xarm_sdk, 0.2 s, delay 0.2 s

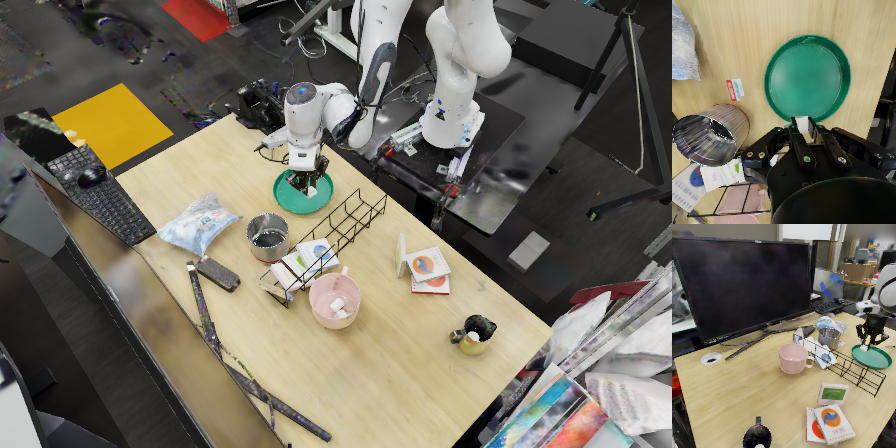R 465 -158 87, -1 0 -100, -99 17 1, 24. Camera 1074 466 1150, -44 -37 -82, -65 76 0
arm.set_servo_cartesian([465.4, -157.7, 87.4, 179.6, -0.1, -99.6])
arm.set_gripper_position(235)

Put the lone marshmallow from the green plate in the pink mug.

arm.set_servo_cartesian([467.5, -158.4, 88.9, 179.8, -0.1, -99.5])
